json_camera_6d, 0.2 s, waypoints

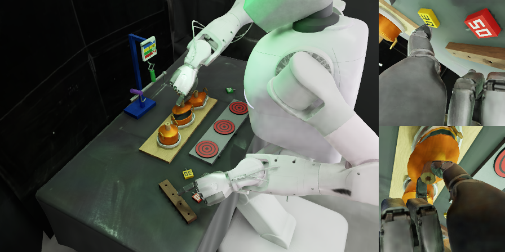R -30 -99 1207, -17 59 79, 72 -47 51, 17, tips -42 -83 196, -40 -108 195, -24 -79 95, -4 -82 90, 15 -87 80. L 19 210 988, -37 33 87, -74 47 -49, 88, tips -59 49 197, -59 154 196, -25 78 98, -4 80 93, 15 85 83. Camera 870, -2 -73 -68
{"right": {"position": [-0.030, -0.099, 1.207], "rotation": [-0.670, -0.659, 0.343, 0.722, -0.470, 0.508], "gripper": 0.017, "thumb": [-0.042, -0.083, 0.196], "index": [-0.040, -0.108, 0.195], "middle": [-0.024, -0.079, 0.095], "ring": [-0.004, -0.082, 0.090], "little": [0.015, -0.087, 0.080]}, "left": {"position": [0.019, 0.210, 0.988], "rotation": [0.570, 0.819, -0.069, -0.735, 0.470, -0.488], "gripper": 0.088, "thumb": [-0.059, 0.049, 0.197], "index": [-0.059, 0.154, 0.196], "middle": [-0.025, 0.078, 0.098], "ring": [-0.004, 0.080, 0.093], "little": [0.015, 0.085, 0.083]}}

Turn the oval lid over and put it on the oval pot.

{"right": {"position": [-0.031, -0.097, 1.210], "rotation": [-0.662, -0.664, 0.348, 0.729, -0.464, 0.503], "gripper": 0.000, "thumb": [-0.042, -0.083, 0.196], "index": [-0.040, -0.108, 0.195], "middle": [-0.024, -0.079, 0.095], "ring": [-0.004, -0.081, 0.090], "little": [0.015, -0.087, 0.080]}, "left": {"position": [0.019, 0.210, 0.988], "rotation": [0.570, 0.819, -0.070, -0.736, 0.471, -0.487], "gripper": 0.090, "thumb": [-0.059, 0.049, 0.197], "index": [-0.059, 0.153, 0.197], "middle": [-0.025, 0.078, 0.098], "ring": [-0.004, 0.080, 0.093], "little": [0.015, 0.085, 0.083]}}
